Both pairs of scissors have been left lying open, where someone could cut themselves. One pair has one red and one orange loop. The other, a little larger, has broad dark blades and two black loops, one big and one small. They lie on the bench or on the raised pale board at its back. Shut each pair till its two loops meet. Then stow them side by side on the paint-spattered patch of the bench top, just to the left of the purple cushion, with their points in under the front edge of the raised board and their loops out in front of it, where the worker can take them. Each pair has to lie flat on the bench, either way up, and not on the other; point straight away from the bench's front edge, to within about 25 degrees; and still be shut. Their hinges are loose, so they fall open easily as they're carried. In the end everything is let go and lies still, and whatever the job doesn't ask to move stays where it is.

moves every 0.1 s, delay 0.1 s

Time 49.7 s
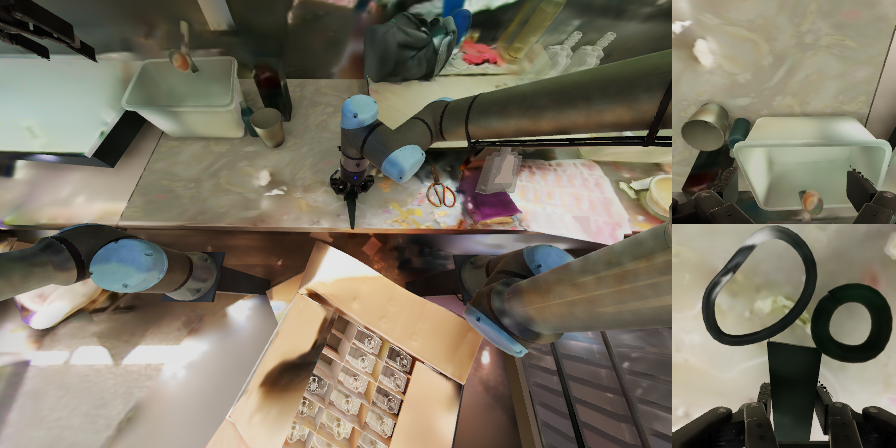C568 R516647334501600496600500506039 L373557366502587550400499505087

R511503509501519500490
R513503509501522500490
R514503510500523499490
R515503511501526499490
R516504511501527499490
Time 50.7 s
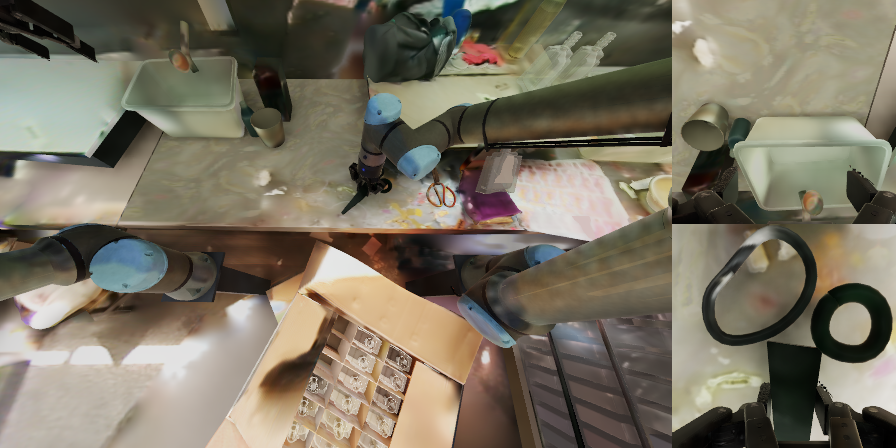C568 R529651342500600498574499432039 L373557366502587550400499505087

R521505511501535500490
R522505511501535500490
R522505510500536500490
R523505510501536500490
R523505509501537500490
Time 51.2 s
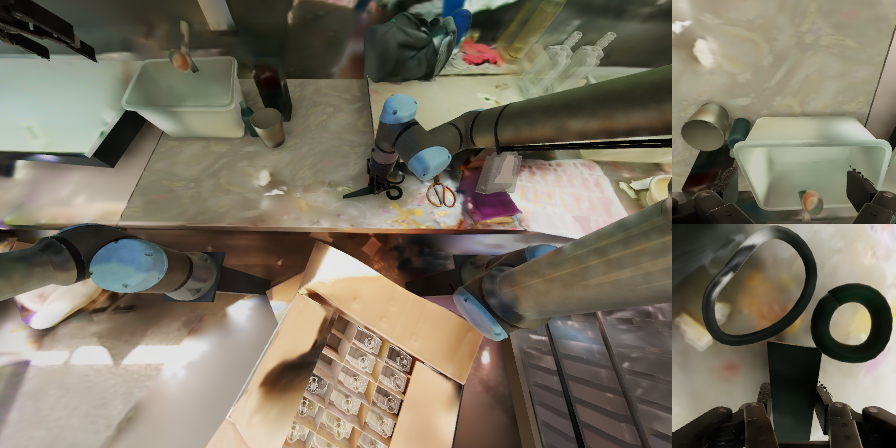C568 R539654347499600499527499404039 L373557366502587550400499505087

R522505508501536500490
R522505508500536500490
R522505508501535500490
R522504507501535500490
R522504506501535500490
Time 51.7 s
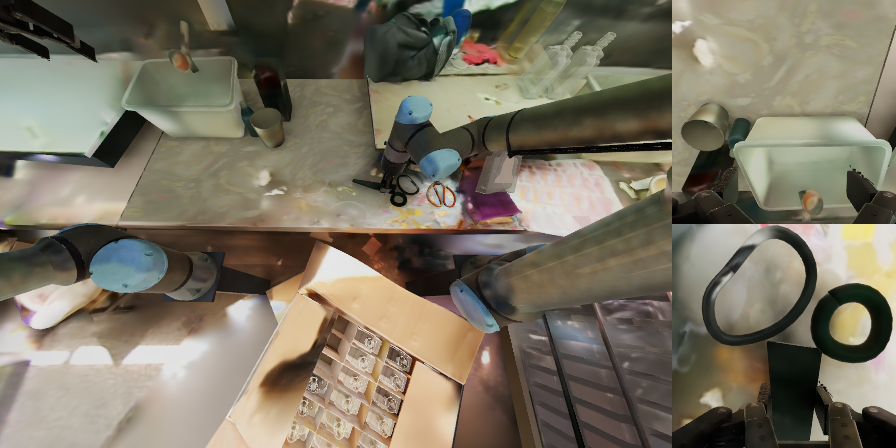C568 R549656350499600500470500404039 L373557366502587550400499505087

R521504505501534500490
R520504505501533500490
R519504504501531500490
R519504504501530501490
R518504503501528501490
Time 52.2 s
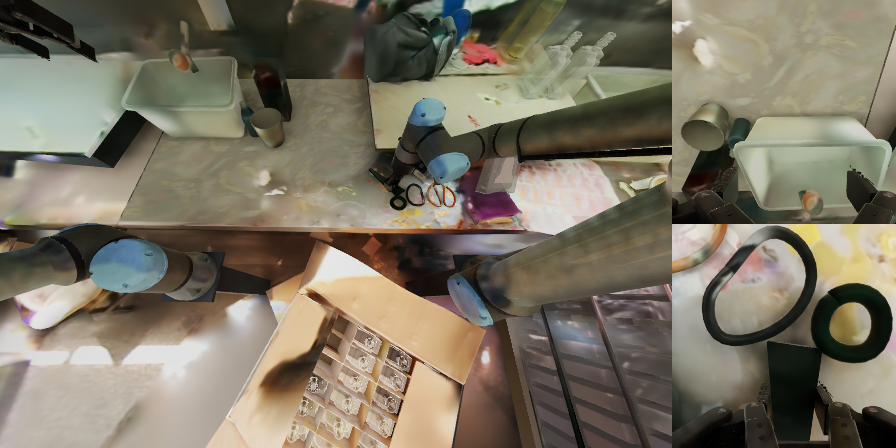C568 R558658352499600501426501432039 L373557366502587550400499505087

R517503503501527501490
R515502502500525500490
R514502502501523500490
R513502502501521500490
R512502502501519500490
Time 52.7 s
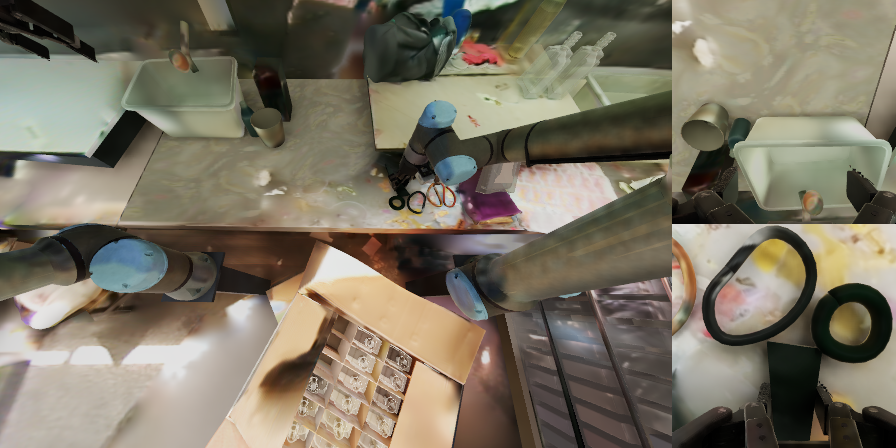C568 R566660352500600503406501467039 L373557366502587550400499505087

R510501501500517500490
R509501501500514500490
R507501501501511501490
R505501501501508501490
R503500501501505500490
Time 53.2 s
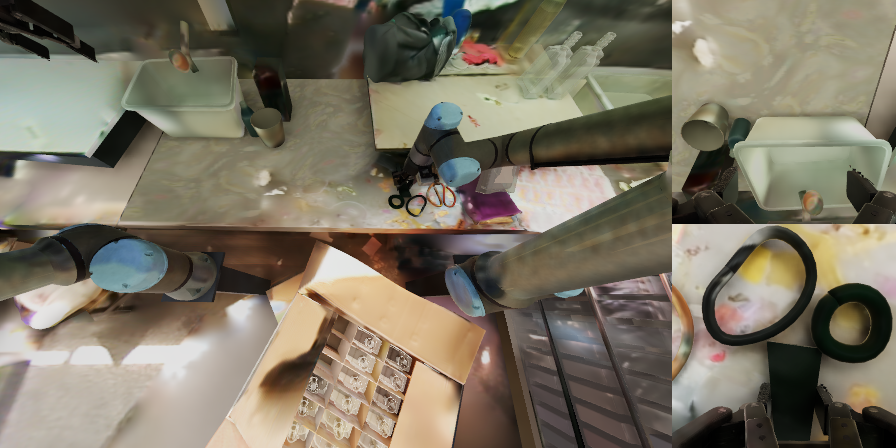C568 R570661352500600503401500489039 L373557366502587550400499505087

hold
hold
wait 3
R499501500
R499502500500499501490
R500502500500499501514
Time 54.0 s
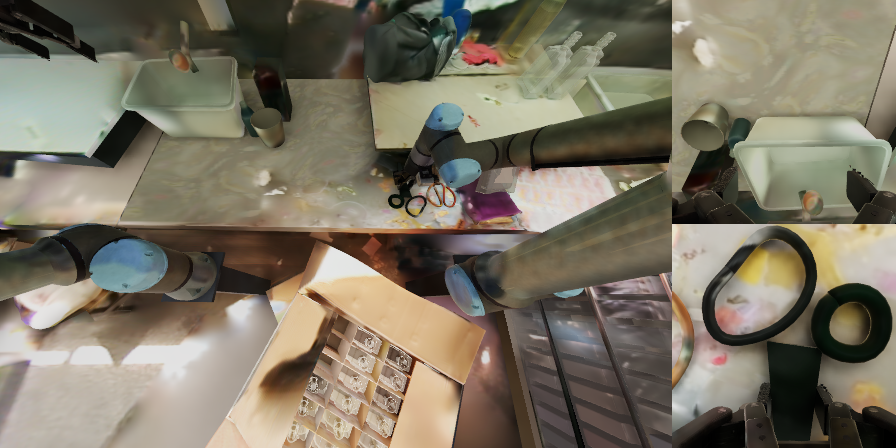C568 R570661353500600504400500492039 L373557366502587550400499505087

R500502499499500501507
R501501499499500500522
R500500499499500500516
R501495499500500500518
R500489498500501500509
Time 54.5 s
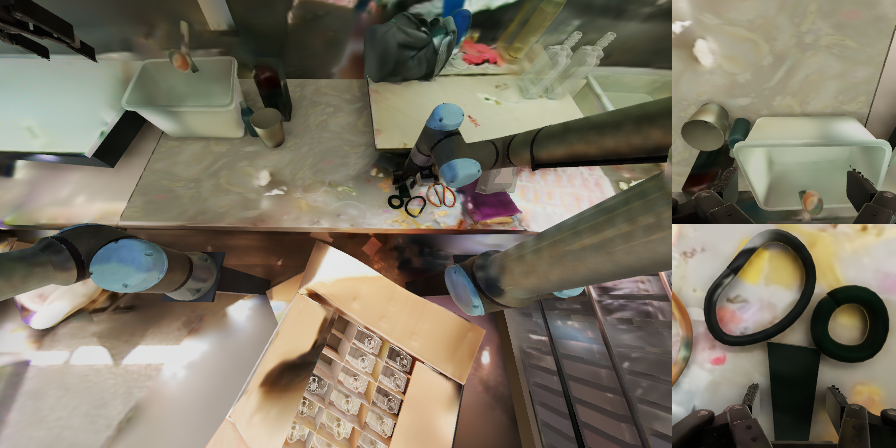C568 R570661352499600503400500491059 L373557366502587550400499505087

R500472496500501500527
R500460494500500500522
R500450493500500500522
R500450493500500500510
R500450493
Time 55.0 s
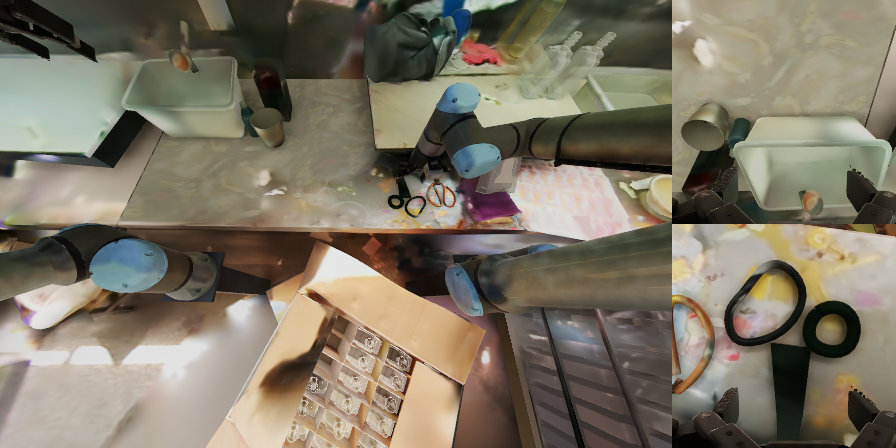C568 R570646350499600503400499492088 L373557366502587550400499505087

R500450493
R500468495
R499486498
hold
hold
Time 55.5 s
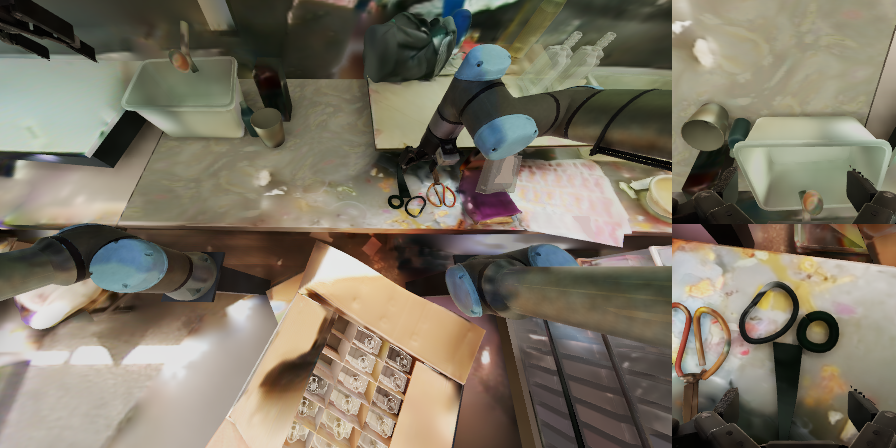C568 R570631348499600503400499492088 L373557366502587550400499505087

hold
hold
hold
hold
hold
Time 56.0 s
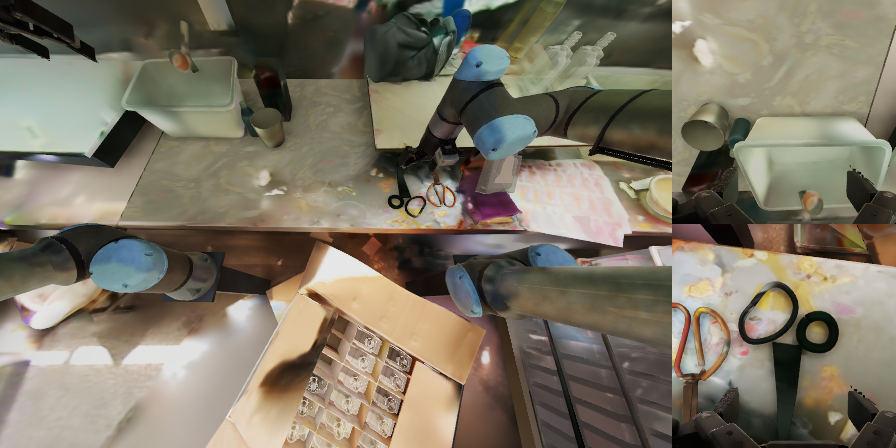C568 R570632348499600503400499492088 L373557366502587550400499505087

hold
hold
hold
hold
hold
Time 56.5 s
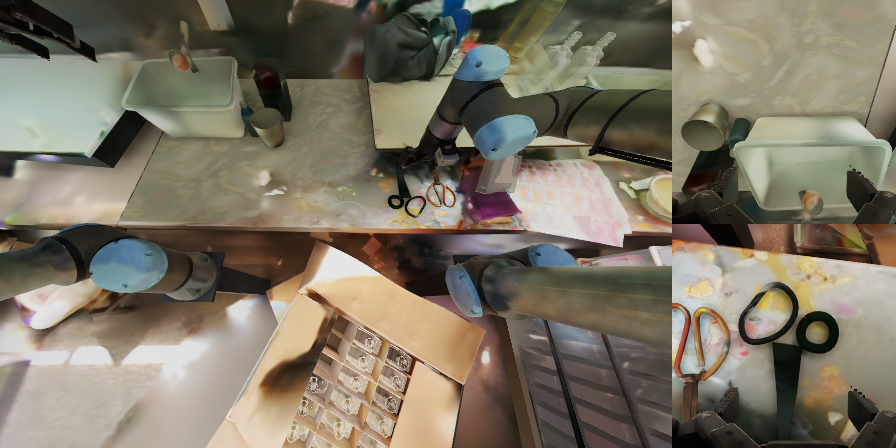C568 R570632348499600503400499492088 L373557366502587550400499505087

done
